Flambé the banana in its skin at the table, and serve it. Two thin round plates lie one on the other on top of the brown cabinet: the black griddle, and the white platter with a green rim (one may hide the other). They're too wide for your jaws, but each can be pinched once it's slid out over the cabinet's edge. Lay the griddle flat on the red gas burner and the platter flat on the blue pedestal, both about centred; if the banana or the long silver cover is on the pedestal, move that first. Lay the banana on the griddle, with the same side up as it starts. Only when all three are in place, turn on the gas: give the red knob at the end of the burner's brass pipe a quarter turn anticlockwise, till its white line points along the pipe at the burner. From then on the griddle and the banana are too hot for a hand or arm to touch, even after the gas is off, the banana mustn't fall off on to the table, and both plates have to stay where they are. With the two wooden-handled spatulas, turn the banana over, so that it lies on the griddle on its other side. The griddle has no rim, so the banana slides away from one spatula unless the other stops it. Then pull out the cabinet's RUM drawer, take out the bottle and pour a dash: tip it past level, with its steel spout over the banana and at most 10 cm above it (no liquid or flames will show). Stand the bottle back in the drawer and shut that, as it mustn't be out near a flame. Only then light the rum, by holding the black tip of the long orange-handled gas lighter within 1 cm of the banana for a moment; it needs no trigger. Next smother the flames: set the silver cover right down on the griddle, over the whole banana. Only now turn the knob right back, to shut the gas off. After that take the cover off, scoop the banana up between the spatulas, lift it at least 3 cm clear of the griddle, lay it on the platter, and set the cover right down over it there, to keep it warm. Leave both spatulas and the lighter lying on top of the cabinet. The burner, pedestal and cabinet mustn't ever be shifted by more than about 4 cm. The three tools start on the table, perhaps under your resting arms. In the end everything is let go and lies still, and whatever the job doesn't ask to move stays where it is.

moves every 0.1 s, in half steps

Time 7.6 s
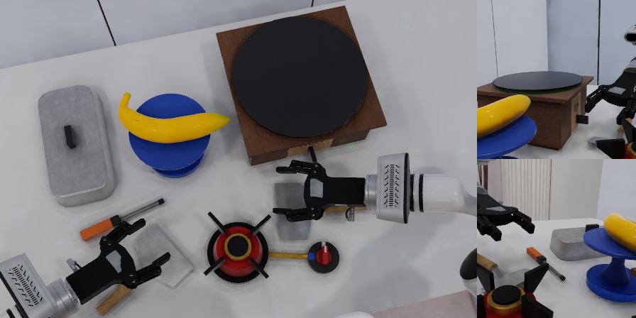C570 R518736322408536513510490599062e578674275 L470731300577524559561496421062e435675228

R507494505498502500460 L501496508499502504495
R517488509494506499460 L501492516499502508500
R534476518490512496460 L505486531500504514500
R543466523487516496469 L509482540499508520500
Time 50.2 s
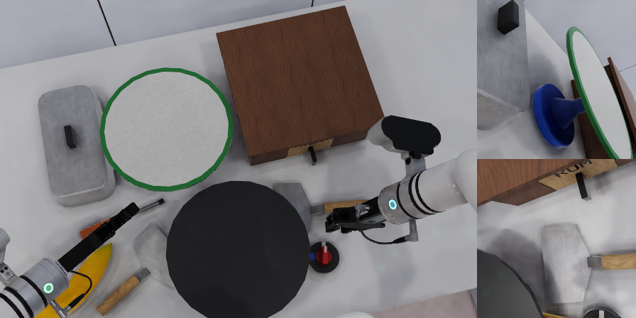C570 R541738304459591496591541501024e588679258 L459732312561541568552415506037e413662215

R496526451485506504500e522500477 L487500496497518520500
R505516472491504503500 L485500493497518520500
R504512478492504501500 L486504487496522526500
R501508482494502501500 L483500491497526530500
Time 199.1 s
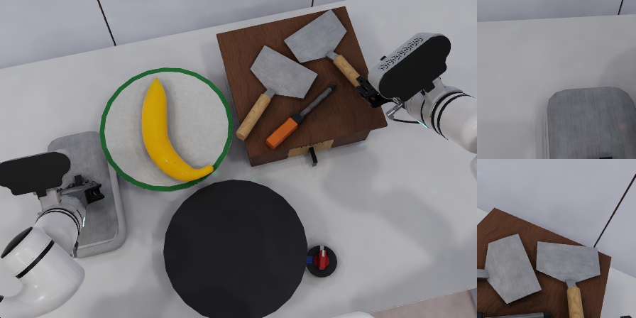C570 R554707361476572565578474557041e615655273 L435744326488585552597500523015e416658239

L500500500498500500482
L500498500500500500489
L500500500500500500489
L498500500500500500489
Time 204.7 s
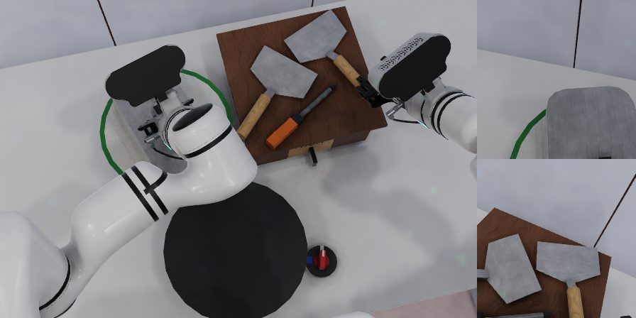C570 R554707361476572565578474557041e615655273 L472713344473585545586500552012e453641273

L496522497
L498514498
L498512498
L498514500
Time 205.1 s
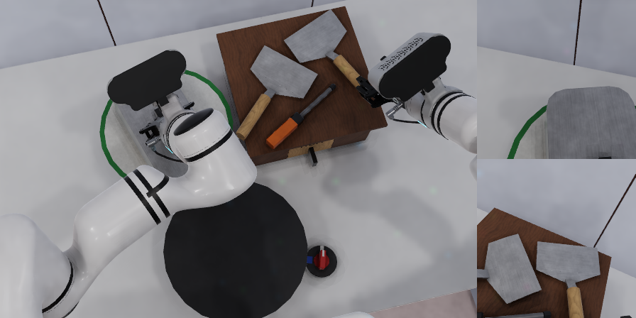C570 R554707361476572565578474557041e615655273 L472715344473585545586500552012e454642273

L496518499
L496514497
L498510498e495492503
L498508498e495490503
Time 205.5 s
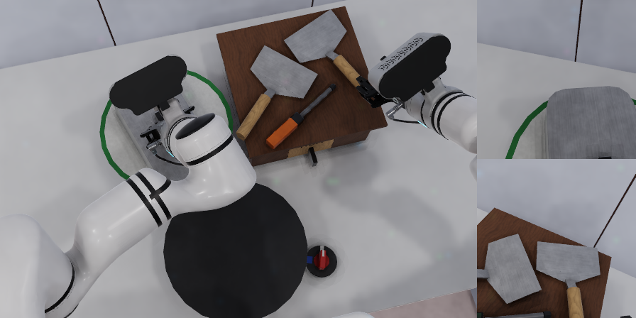C570 R554707361476572565578474557042e615655273 L472718344473585545586500552012e454643273

hold
hold
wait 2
L498502500500502500527
L498502500500502500527
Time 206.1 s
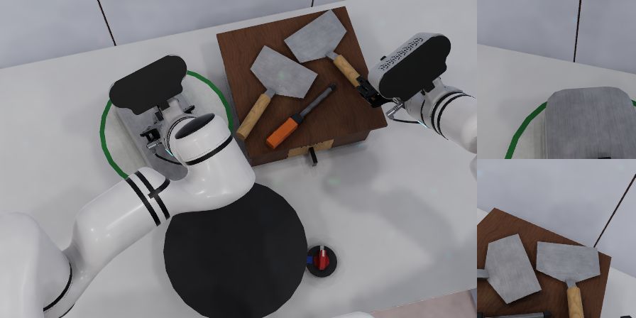C570 R554707361476572565578474557042e615655273 L472718344473585546586499551024e453642273

L498502500500500500522
L498502498500500500505
hold
hold
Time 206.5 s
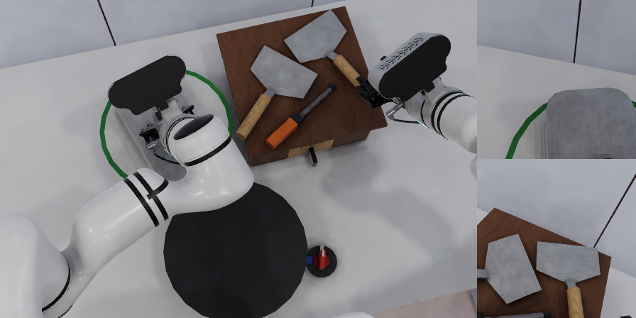C570 R554707361476572565578474557042e615655273 L472718344473585546586499551037e453642273

hold
L501496496
L501490496
L499472496
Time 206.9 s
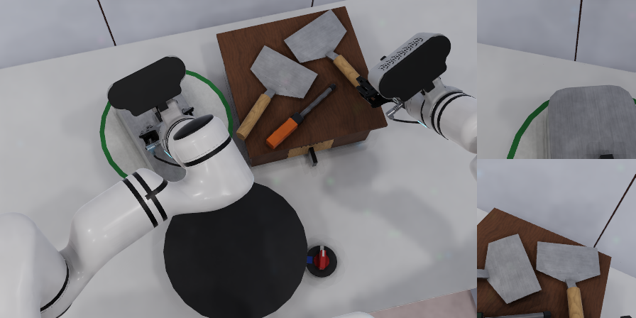C570 R554707361476572565578474557042e615655273 L472717343473585545586500551037e452642273

L497456495
L488450488
L480452476
L476470472
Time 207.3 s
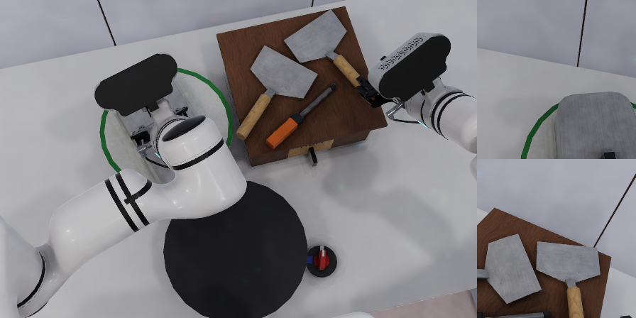C570 R554707361476572565578474557042e615655273 L470708339474585546586499551037e447639273

L480484474
L488492478
L491494482
L492496487
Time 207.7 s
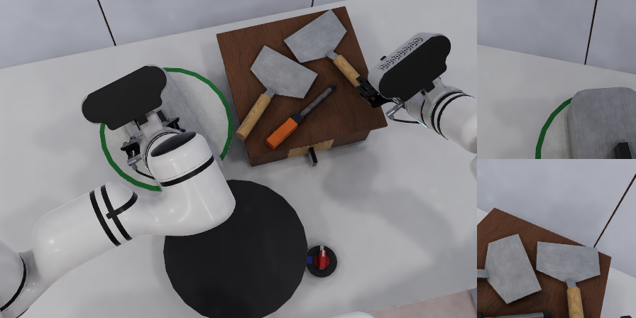C570 R554707361476572565578474557042e615655273 L468707334473585546586500551037e443640272

L495496493
L497498493
L498498489
L498498488
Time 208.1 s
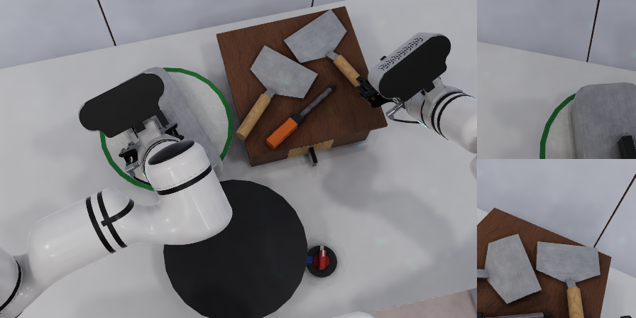C570 R554707361476572565578474557042e615655273 L467707332473585545586500551037e442640272

L497498491
L498498498
L498496502
L497496504
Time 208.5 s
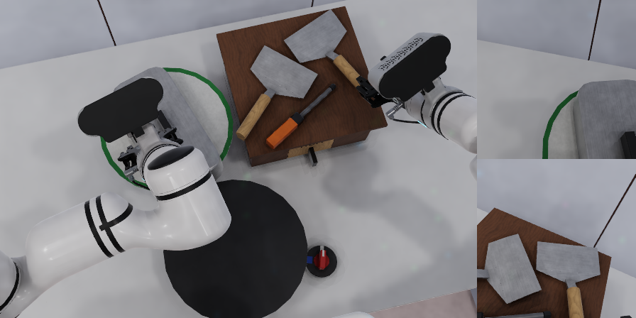C570 R554707361476572565578474557042e615655273 L467707331473585545586500551037e442640272

L499496504
L500496502
L502496502
hold
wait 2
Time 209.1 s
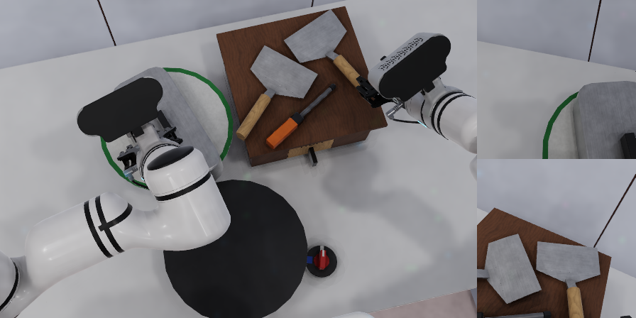C570 R554707361476572565578474557042e615655273 L467707331473585546586500551037e442640272

hold
hold
hold
hold
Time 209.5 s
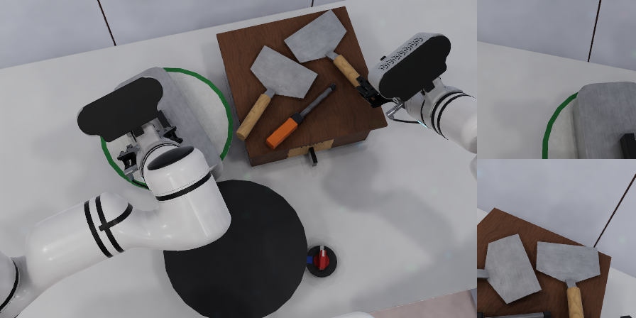C570 R554707361476572565578474557042e615655273 L467706331473585546586499551037e442640272

hold
hold
hold
hold
